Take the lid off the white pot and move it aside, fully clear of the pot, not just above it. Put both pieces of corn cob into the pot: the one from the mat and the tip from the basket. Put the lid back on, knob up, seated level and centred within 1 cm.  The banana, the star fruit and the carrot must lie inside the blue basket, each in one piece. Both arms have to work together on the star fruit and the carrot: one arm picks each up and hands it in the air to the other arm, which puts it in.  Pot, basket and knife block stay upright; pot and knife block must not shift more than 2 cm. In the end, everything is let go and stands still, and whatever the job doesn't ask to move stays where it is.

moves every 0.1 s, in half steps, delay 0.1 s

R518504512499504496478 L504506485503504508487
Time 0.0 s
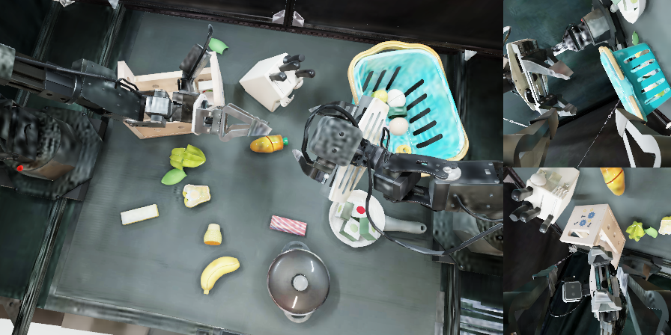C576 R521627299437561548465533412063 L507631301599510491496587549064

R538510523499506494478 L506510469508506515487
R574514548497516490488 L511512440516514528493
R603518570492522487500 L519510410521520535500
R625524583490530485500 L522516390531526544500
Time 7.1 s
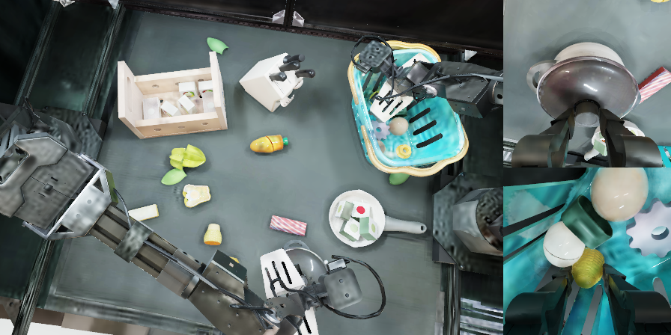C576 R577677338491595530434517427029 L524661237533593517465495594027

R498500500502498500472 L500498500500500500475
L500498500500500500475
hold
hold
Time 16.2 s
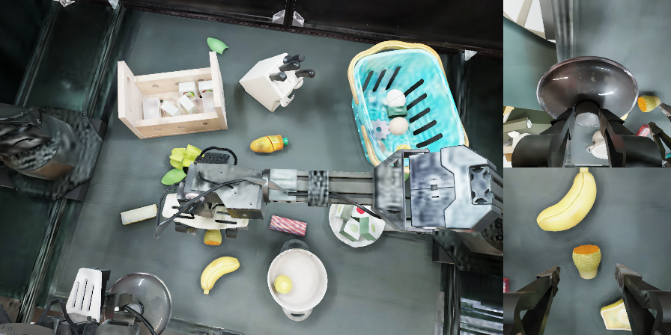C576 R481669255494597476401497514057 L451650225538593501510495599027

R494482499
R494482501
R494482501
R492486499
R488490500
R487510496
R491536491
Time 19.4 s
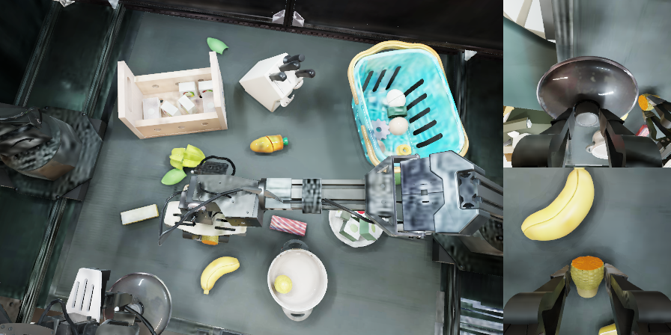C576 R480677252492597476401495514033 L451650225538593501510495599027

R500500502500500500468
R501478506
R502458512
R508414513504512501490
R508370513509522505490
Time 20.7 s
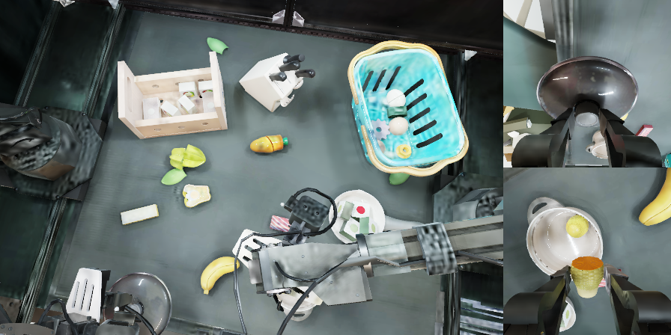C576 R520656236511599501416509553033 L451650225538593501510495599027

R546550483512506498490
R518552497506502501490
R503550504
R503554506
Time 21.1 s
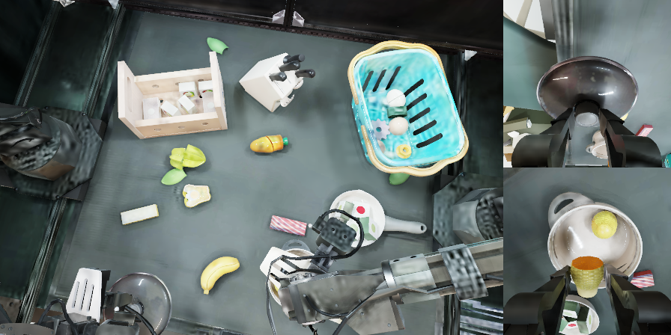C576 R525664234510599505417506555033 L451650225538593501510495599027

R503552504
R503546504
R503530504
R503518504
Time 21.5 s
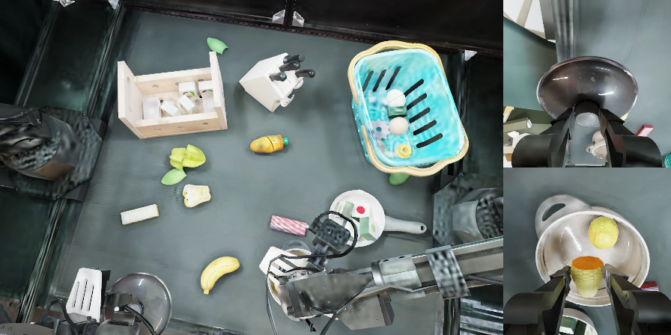C576 R525671234510599505417506555033 L451650225538593501510495599027

R503512504
R505510503
R505508505
R505508503
R505508503
R503506504
R503506504
R503506504
R503506504
R503506504
R503506504
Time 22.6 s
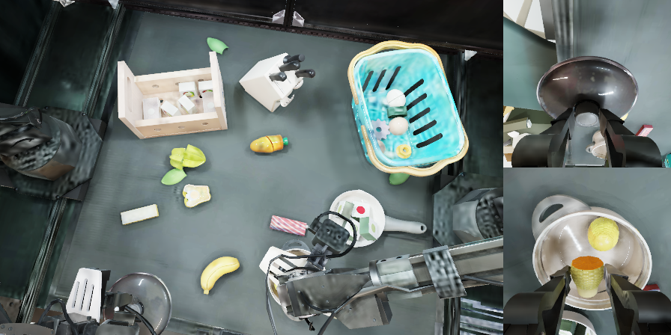C576 R525671234510599506417506555033 L451650225538593501510495599027

R502504502
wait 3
R502502502500502498514
R502502502500502498511
R500500500500502500509
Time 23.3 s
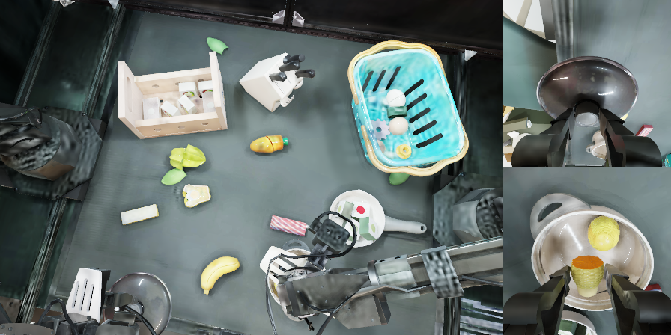C576 R526672235511599506417506556043 L451650225538593501510495599027

hold
hold
hold
R500480500 L519498503500496502490
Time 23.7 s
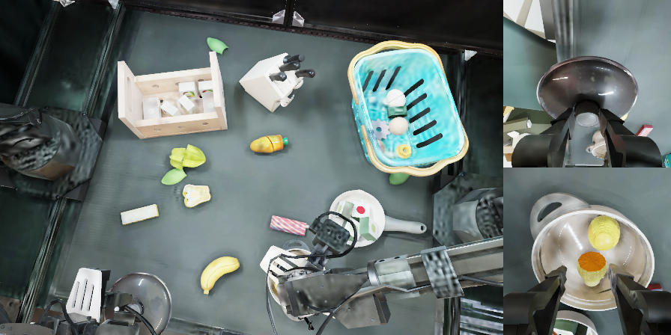C576 R526672235511599506417506556043 L451650225538593501510495599027

R500458500 L539498506502490502490
R512418512500502500500 L583494514504480501490
R521386521498504502500 L616490519506472501490
R549380547498510500500 L643490524504468501490
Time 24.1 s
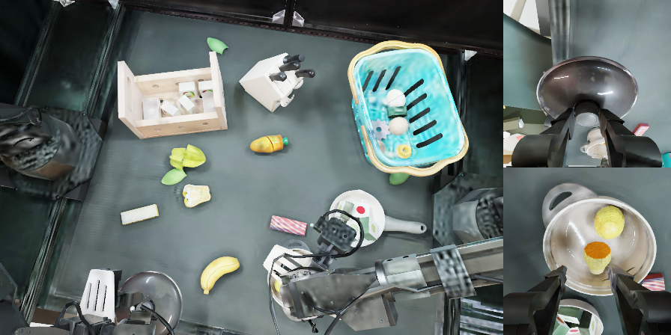C576 R529663236514599507418508556043 L461650227536593508501491600027

R573388570500516500500 L653488526505466503490
R587404582500520500500 L660488527502468502490
R590414580498520502500 L660486529500470500490
R578432565498518502500 L660484529496474499490
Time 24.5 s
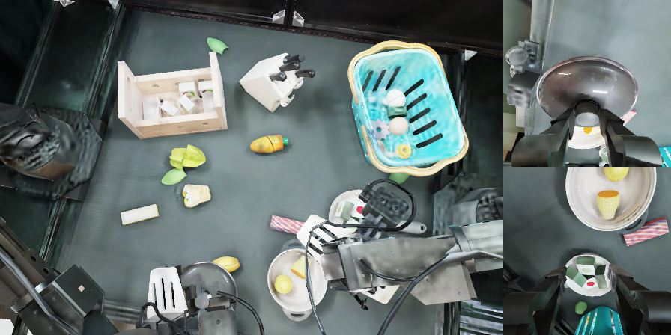C576 R542645248514599505424508565043 L487650231532593517482488598027

R567442555499518504500 L660482529493476497490
R550462539500512502500 L654484528493478493490
R535472529498510502500 L647484527491480491490
R518486516 L616500519491486491490
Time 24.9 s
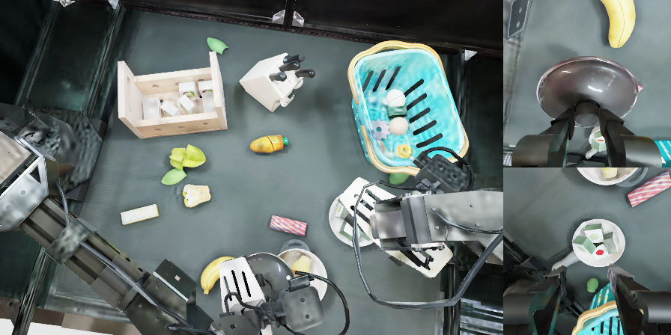C576 R552637256513599504430506571043 L512651235530593519470490595027

R507494509 L589514517493490491490
L552518509495494493490
L529514506495498493490
L517496504495500493490
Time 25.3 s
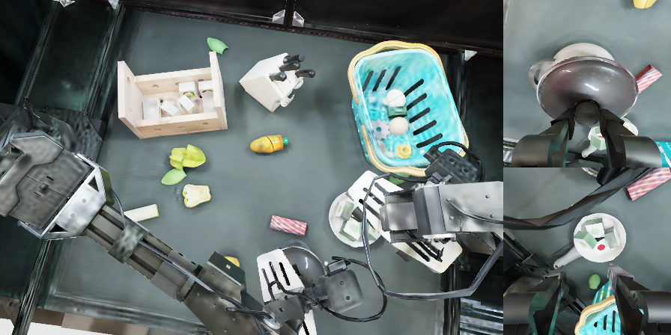C576 R552636256512599503431506572043 L522657237531593519466493594027

L511490504
L509482507
L509480507
L507480507
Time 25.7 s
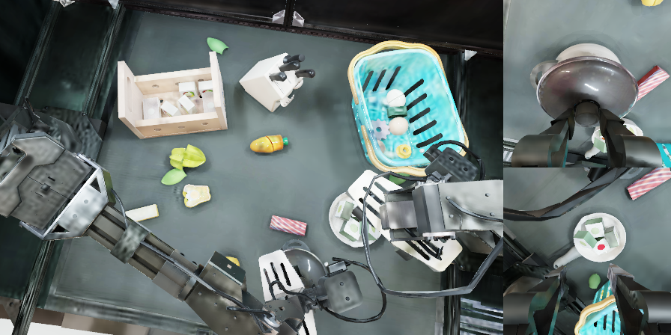C576 R552636257513599503431507572043 L522658237532593518466494594027

L507480507
L509480507
L509478507
L509478507
L509478507
L509478507
L509478507
L509478507
L507480505
L506480501
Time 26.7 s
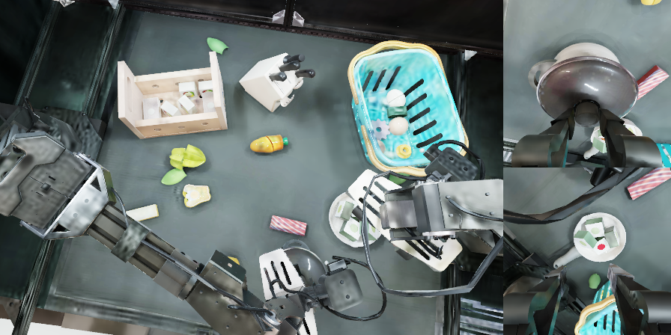C576 R552636257513599503431507572043 L523658238532593518466494594027

L504486499
L502490500
L502490500
L502490500
L502492500
L502492500
L502494500
L502494500
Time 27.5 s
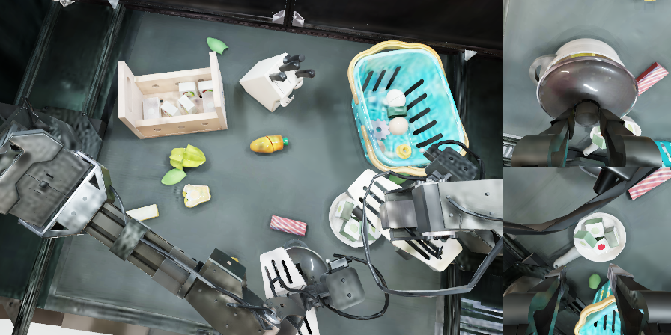C576 R552636257513599503431507572043 L523657238533593517465495594027

L502494500
L502494500
L500494498
L500496498
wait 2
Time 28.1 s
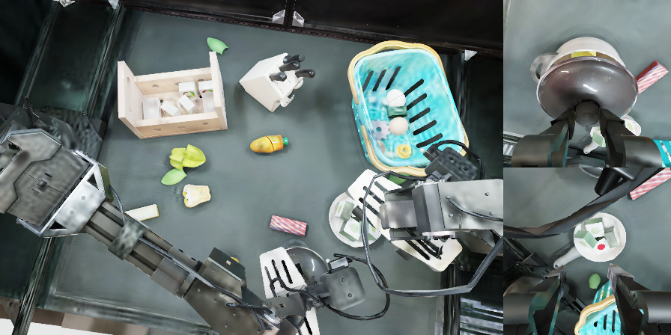C576 R552636257513599503431507572043 L523656238533593517465495594027

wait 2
L500508500
L500514500
L500520502
L498528502
L496530503
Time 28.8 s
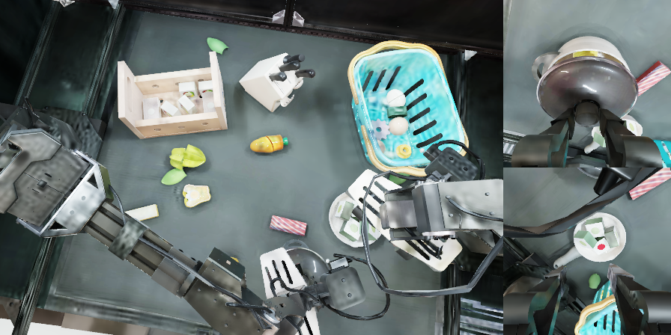C576 R552636257513599503431507572043 L524657237535592516465496594027

L496532503
L496526503
L496522503
L494522503505500505490
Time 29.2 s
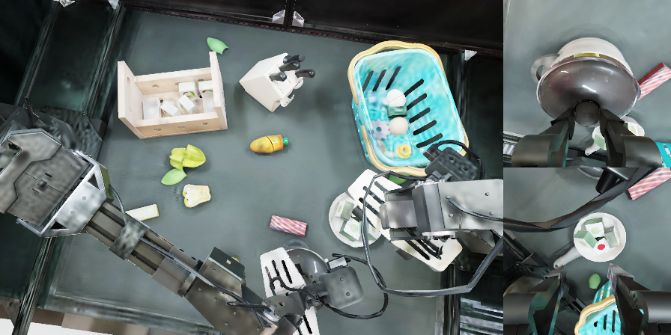C576 R552636257513599503431507572043 L524658237535592516465497594027

L494522503505500505490
L496520503
L498520500
L498518500
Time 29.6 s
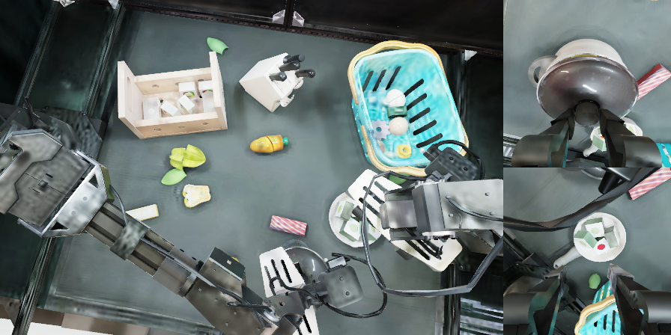C576 R552636257513599503431507572043 L524658238534592517465496594027

L498520500
L498520500
L498520500
L498520500
L498520500
L498512498
L498508498
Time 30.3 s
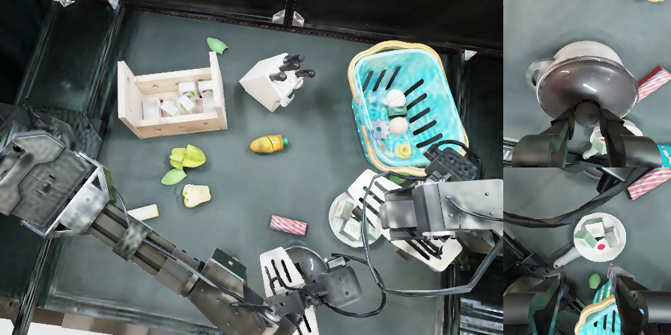C576 R552636257513599503431507572043 L523660238533593518465495593027

L498504498
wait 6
L500502500500500500525
L500502500500500500525
L500502500500500500521
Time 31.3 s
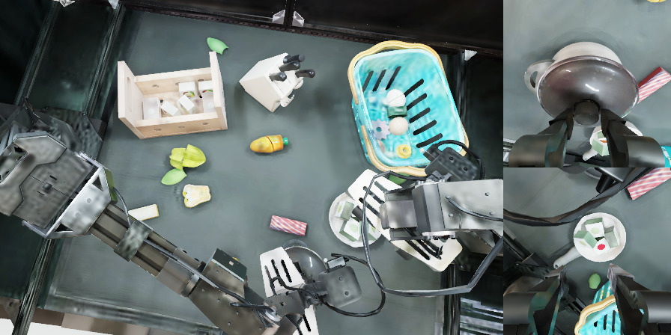C576 R552636257513599503431507572043 L523661238533593518465494593047

hold
hold
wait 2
L500480500
L500458500
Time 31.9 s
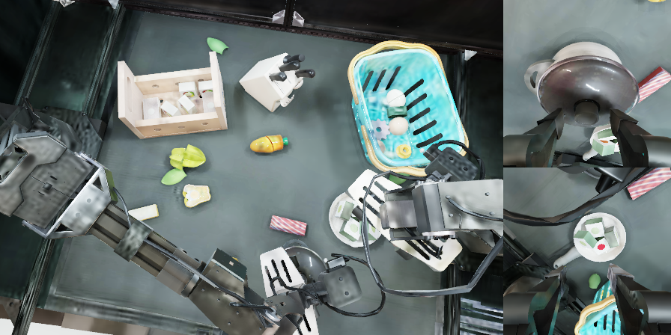C576 R552636257513599503431507572043 L524660238533593518465495593050

L484430518503506508513
L469408537506512515513
L442428575510522527507
L423460608513528536500
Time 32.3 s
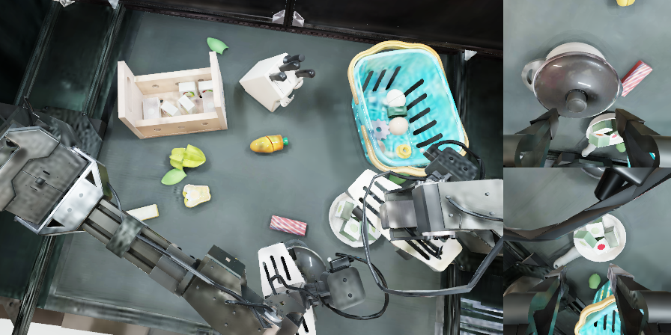C576 R552636257513599503431507572043 L518650243525595521474486596063

L407494627510530543500
L402510630509528547500
L399512626503526546500
L397514622498526545500
